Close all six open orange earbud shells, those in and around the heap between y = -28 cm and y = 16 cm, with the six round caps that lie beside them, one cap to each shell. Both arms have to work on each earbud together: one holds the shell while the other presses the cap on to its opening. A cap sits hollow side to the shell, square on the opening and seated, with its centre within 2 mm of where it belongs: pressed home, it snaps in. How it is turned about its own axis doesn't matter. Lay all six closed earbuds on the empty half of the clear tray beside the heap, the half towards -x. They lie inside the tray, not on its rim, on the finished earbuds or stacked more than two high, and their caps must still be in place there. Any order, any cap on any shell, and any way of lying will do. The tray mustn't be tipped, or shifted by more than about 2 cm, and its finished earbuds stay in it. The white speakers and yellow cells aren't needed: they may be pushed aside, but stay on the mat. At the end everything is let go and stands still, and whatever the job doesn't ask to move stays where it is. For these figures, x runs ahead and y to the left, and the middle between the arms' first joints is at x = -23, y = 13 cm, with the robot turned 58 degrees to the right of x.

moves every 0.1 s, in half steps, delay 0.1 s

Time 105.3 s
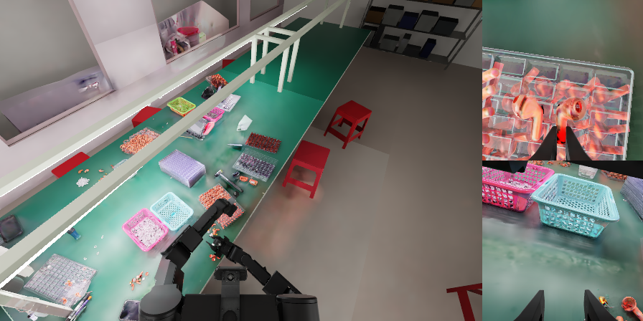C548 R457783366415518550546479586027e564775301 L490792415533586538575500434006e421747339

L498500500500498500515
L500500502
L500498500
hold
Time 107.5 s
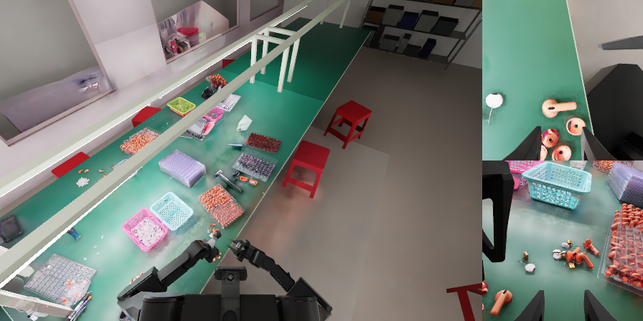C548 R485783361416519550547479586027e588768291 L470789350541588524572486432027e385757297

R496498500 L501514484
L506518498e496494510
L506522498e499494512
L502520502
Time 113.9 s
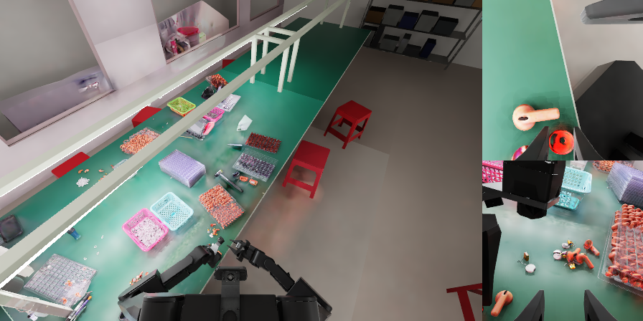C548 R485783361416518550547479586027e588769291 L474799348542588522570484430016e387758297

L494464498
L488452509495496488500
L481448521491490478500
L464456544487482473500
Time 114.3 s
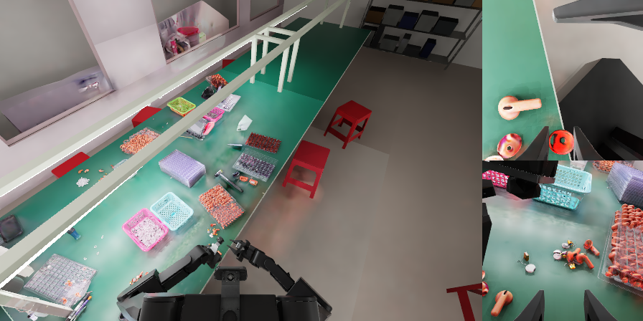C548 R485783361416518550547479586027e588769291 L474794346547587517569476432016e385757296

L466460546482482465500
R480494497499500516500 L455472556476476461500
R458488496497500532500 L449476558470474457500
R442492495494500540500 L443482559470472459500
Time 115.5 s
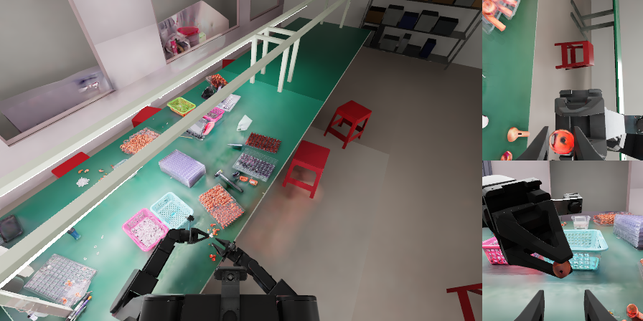C548 R466777361416481550551503586027e568777291 L459775366593533513535408481016e381756289

R486496511 L508504500496496494500
R492500506 L506502498
R496502504
R498502504
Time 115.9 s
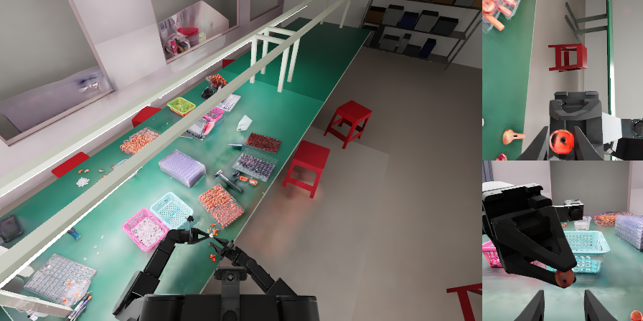C548 R464776362416481550550503586027e566777292 L460776366594530514532406485016e383758288

R498500504
R498500504
R498500504
hold
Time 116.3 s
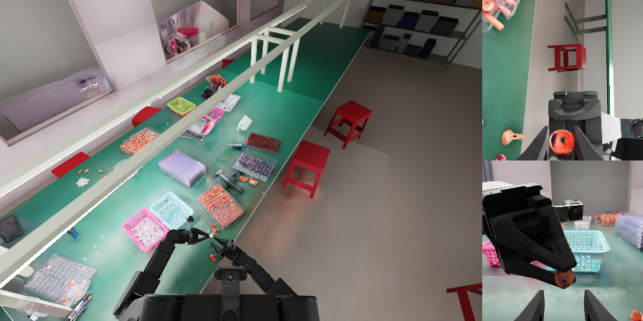C548 R464776363415481550550503586027e566777292 L460776366595529514531406485016e383759287

hold
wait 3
R492500504500502496500
R486500507500502494500
R484496505
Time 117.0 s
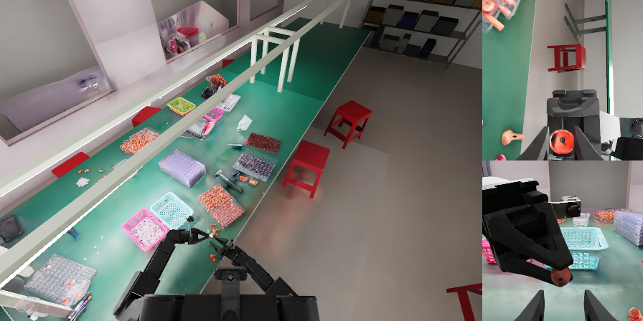C548 R463777364416483551551503586027e566777293 L460776366595529514531406485016e384759287

R484494507
R488500509
R486500509
R486498507
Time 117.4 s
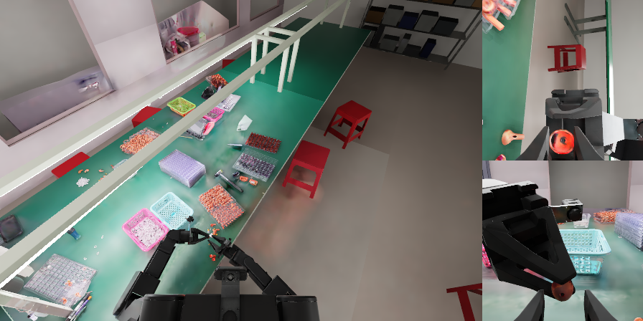C548 R460776365416483551551503586027e563777295 L460776366595529514531406485016e384759287

R490498504
R496500500
hold
hold
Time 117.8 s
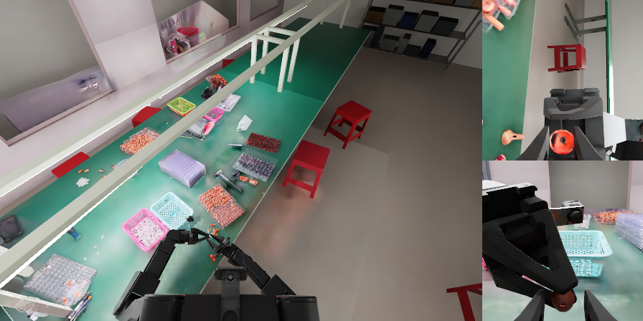C548 R459775366416483551551504586027e562777296 L460776366595529514531406485016e384759287

hold
R500502500500502498495
R500502500500502498495
R500500496500500500494
R500498496500500500494
R500500498500500500494
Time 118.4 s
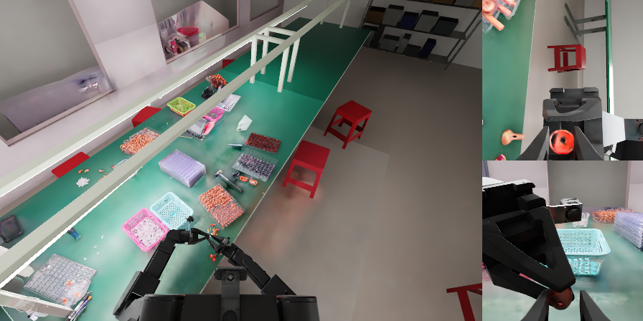C548 R459776366416484551552503586019e562777296 L460776366595529514531406485016e384759287

R500500500500500500494
R502500500500500500495
R502500500500500500495
R502500502500500500495
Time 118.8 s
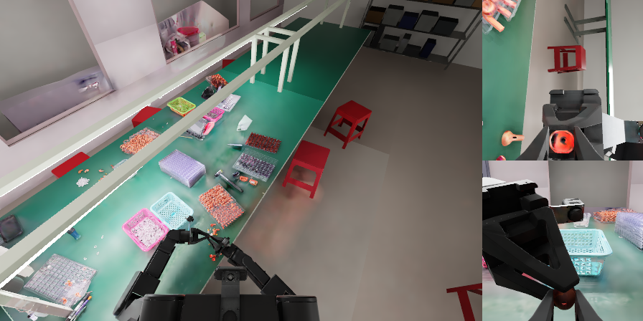C548 R459776366416483551551503586014e562777296 L460775367595529515531406485016e384759287

R502500502500500500495
R502500500500500500507
hold
hold
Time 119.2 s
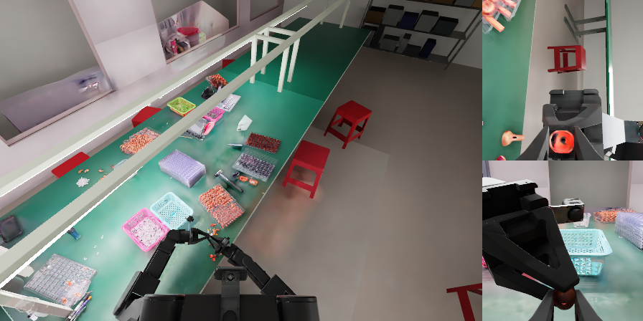C548 R459776366416483551551503586014e562777296 L460775367595529515531406485016e384759287

hold
L500502500500500500514
L500502500500500500511
L500500500498500500506
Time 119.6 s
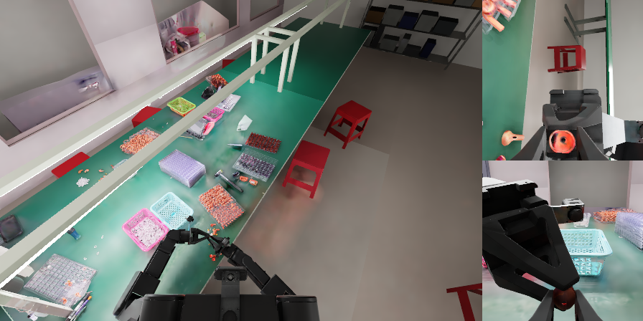C548 R459776366416483551551503586014e562777296 L460776367595529515531406485024e384759287

hold
hold
hold
L482494505
L466490508
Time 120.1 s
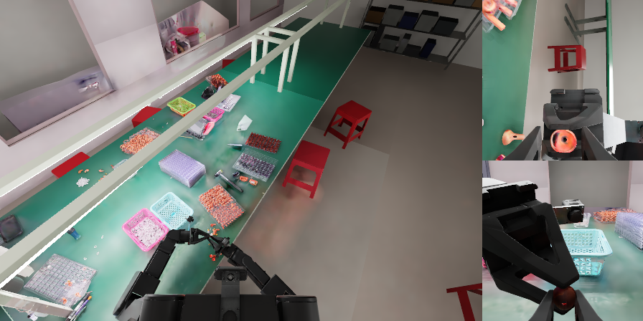C548 R459776366416483551551503586014e562777296 L460776366595529514531406486027e383759287

R497502486 L461492514508508506500
R493504470 L459498518517516513500
R490506458 L477502527525522519500
R488512449 L491504526531530525500
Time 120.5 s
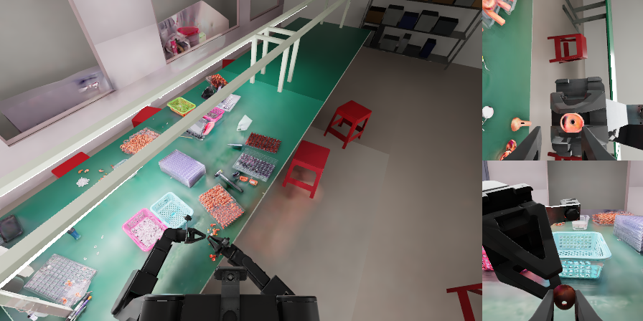C548 R459775364416483552552502585014e562778294 L455775366595531507532408476027e382756290

R488510449 L501508522531538525500e489460575
R488508451 L503510522533540527500e490454581
R488508449 L493514524536542532500
R488510449 L491510524535540528500
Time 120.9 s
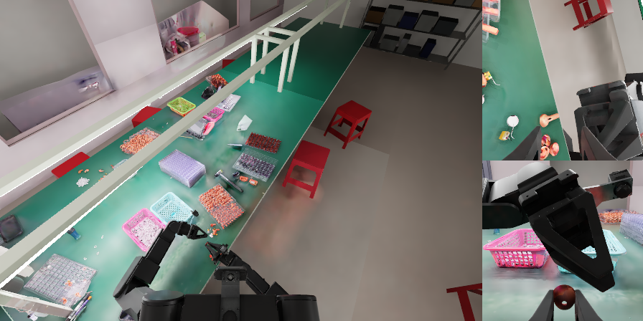C548 R457776356416483551552503585014e561779288 L457777368588547489534424444027e382751303

R490508454 L499510526535540528500e503454574
R490508460 L511508524537542526500e505450576
R492506464 L505508524537544528500
R492506462 L499506524535540526500
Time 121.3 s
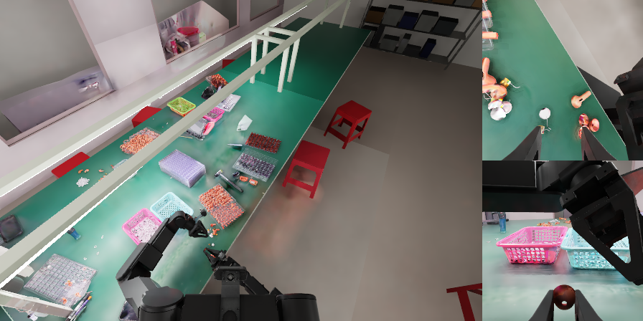C548 R455777349416483551552503586014e561780284 L457780370571567480524449417027e383743315

R493506472 L509508524535542526500e517458561
R495506484 L515504521537544524500e517452563
R498504492 L503502524537544528500
R498504494 L507500524537544526500
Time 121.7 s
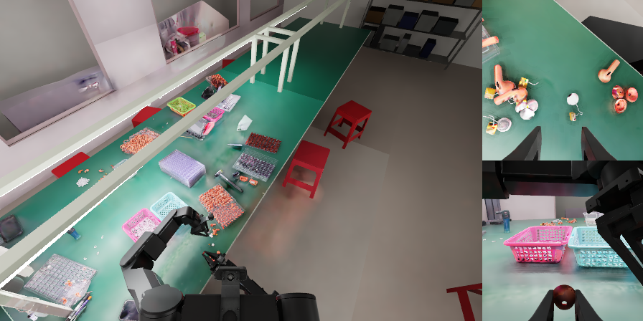C548 R455777346416483551551503586014e561781281 L457783373550584480502476403027e386737326

R498504494 L515504521537544526500
R498504494 L519498521537544522500e522470541
R500504494 L515496521539546522500e518466539
R500502496 L509488520539548526500
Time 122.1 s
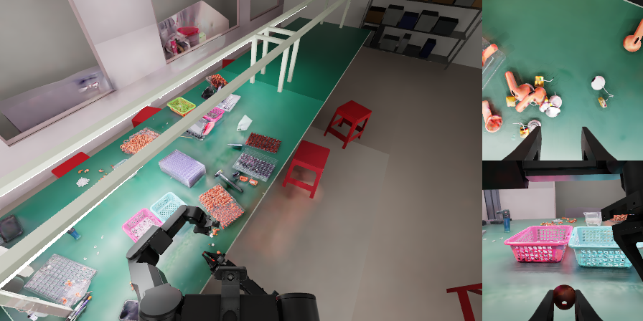C548 R454777346416483551551503586014e561781281 L458787376528596491474499404027e391735332

L517492517537546522500
L527494517539548520500
L529492515535542516500e524514509
L526502503531540517500e514500509
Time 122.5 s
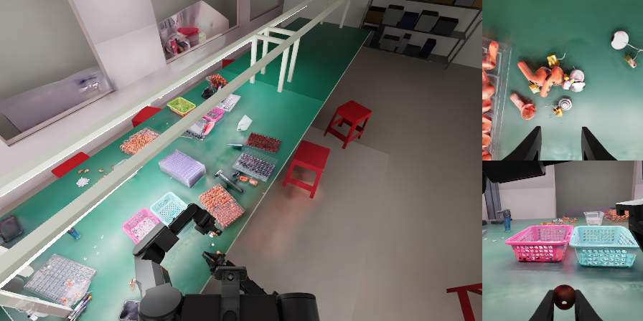C548 R454777345416483551551503586014e561781281 L458787381509599512442515420027e396736335

L514498503529538519500
L520488505525534513500
L520500507516522507500e497458524
L516508505508512504500e495448530
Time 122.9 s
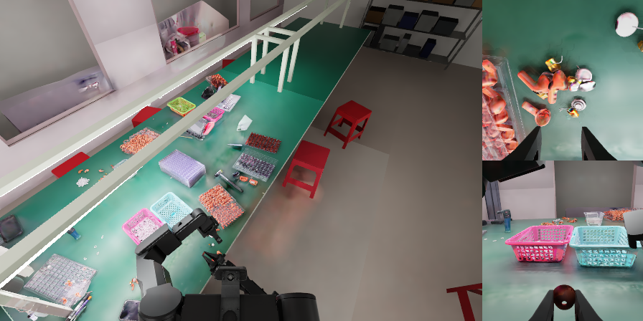C548 R454777345416483551551503586014e561781281 L461790381503596528425520437027e398736336

L491506516506506506500
L479510517
L483508515
L487504517e497460518
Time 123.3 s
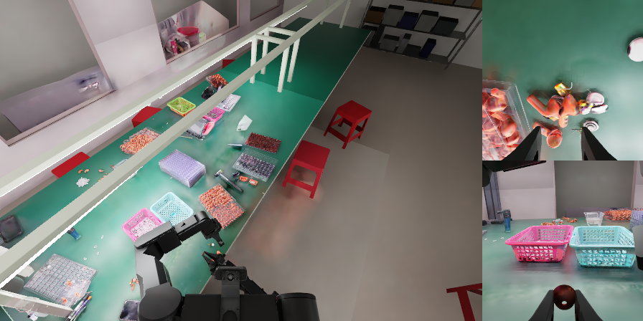C548 R454777345416483551551503586014e561781281 L464793381504596529421521442027e398730340

L487498517e497460518
L477490517502498506500
L483492515
L485492515
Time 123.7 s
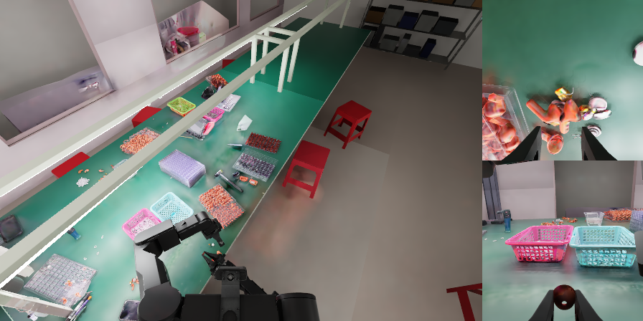C548 R454777345416483551551503586014e561781281 L464794381504596529421521442027e398727342

L487492515
L487492513
L489492513
L494494508
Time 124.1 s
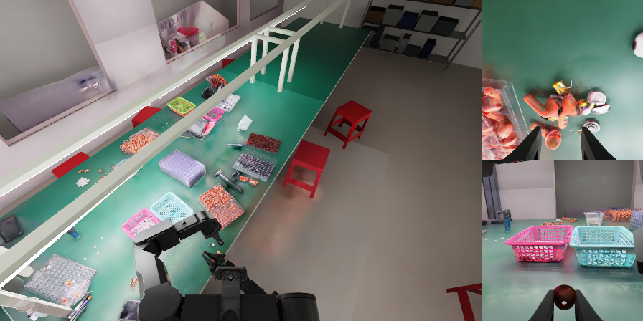C548 R454777345416483551551503586014e561781281 L463794382503595530421521442027e398726342

L498498504
hold
hold
L498502502498502492495
L496506504493502482495
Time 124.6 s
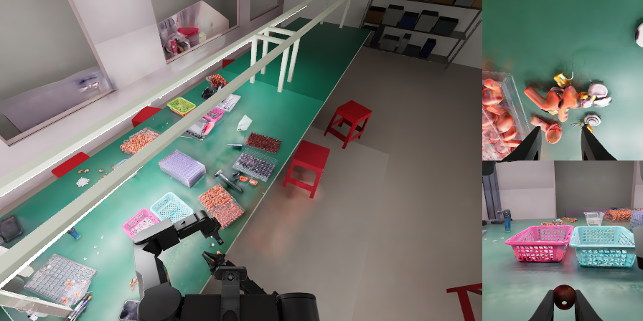C548 R454777345416483551551503586014e561781281 L463793383505596529422522441026e397725342

L484510507493502484492
L486512505495502484494
L496516500498502492500
L498518498
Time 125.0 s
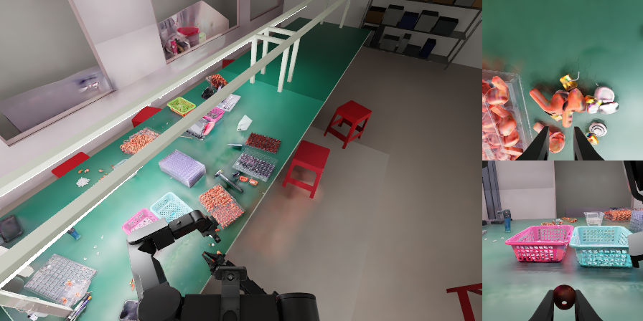C548 R454777345416483551551503586014e561781281 L462795384518595525425529441016e393722341

L506518498
L510518496
L512520493
L514522493
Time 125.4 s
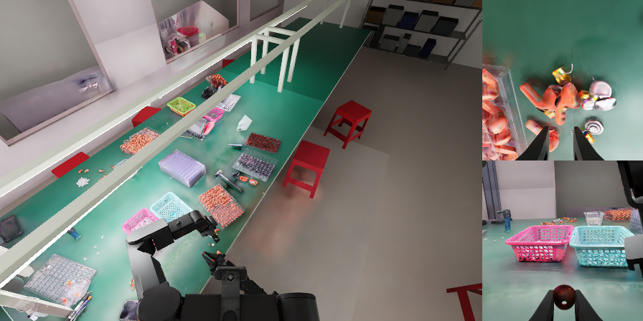C548 R454777345416483551551503586014e561781281 L460796385517595526425529441016e393722341

L516518493
L516516489
L514512489
L513512487
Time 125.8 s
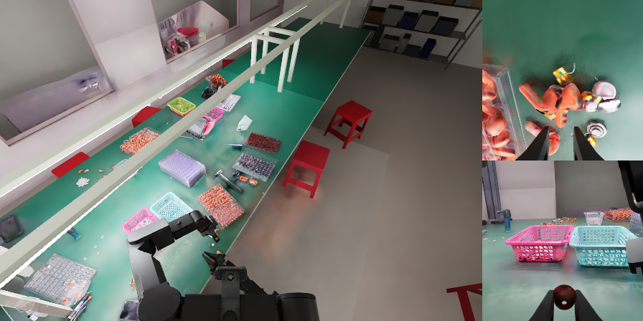C548 R454777345416483551551503586014e561781281 L460797386516595526425529441016e394722341

L514512489
L514512489
L511512487
L506510490
L502506494
hold
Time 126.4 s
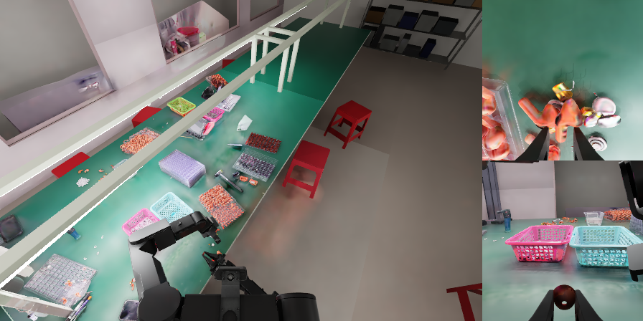C548 R454777345416483551551503586014e561781281 L462798385517595525424529441016e395723341

hold
L502500500500500500495
L502500500500500500495
L502500498498500500493
L500500498498500500494
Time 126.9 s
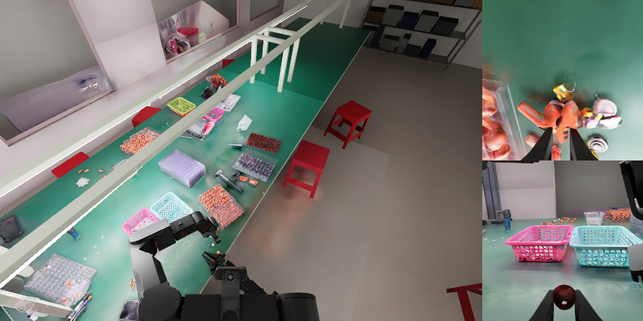C548 R454777345416483551551503586014e561781281 L462798385517595525424529441010e395723341

L500500500500500500495
L500500500500500500495
L500500500500500500495
L500500500500500500495
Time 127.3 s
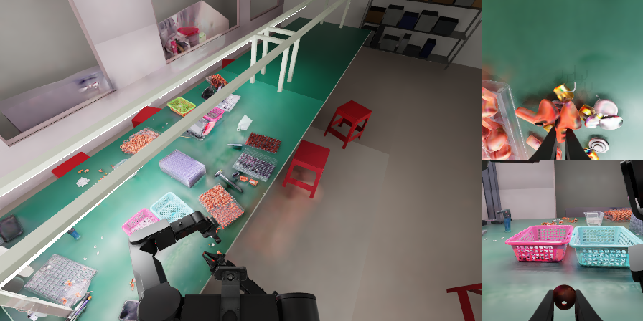C548 R454777345416483551551503586014e561781281 L462798385517595525424529442006e395723341

L498482498500500500505
L496464496
R513506513498502496500 L498454494497492488500
R525510525496504494500 L498448498497484474500
R534510536496506494500 L482460499492474466500
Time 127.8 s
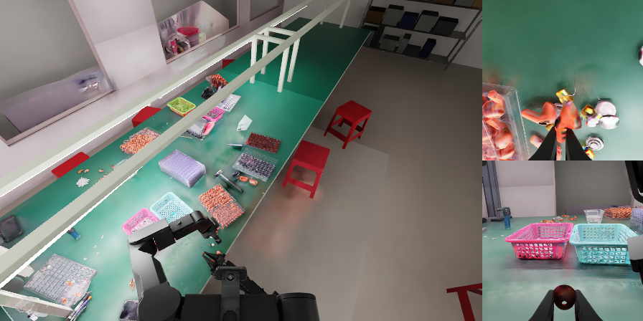C548 R455778345415485551551503586014e562780281 L464794383521595523427530439006e393724340

R538508544498506494500 L477482485488468460500
R536504546498506494500 L479490477484464455500
R538502552498506494500 L481486477484462451500
R534502548498506494500 L475484483486462453500
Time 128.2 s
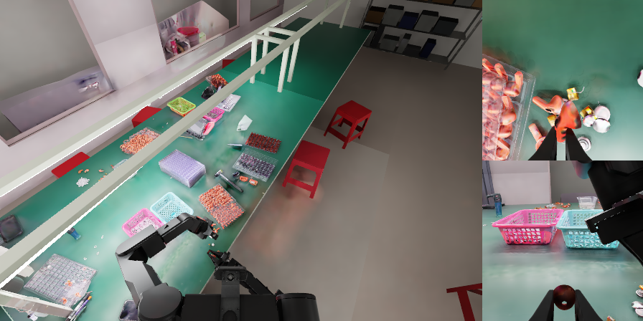C548 R461782350416492553553503585014e566779282 L462790380544587521455541421006e383727329

R532504547498506494500 L477484481484462451500
R528500541498506496500 L479488479484462451500
R526502541500504496500 L477490481484460451500
R514500535 L479494479484462451500
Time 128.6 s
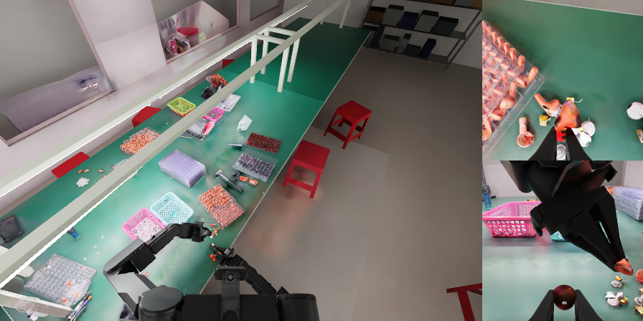C548 R465783355417496555555502584014e568778284 L461788376567569526494540409006e375732315

R504500536 L477496479484462453500
R495498530 L479496477484462453500
R491494528 L479498477484464453500
R489492527 L481500479484468457500
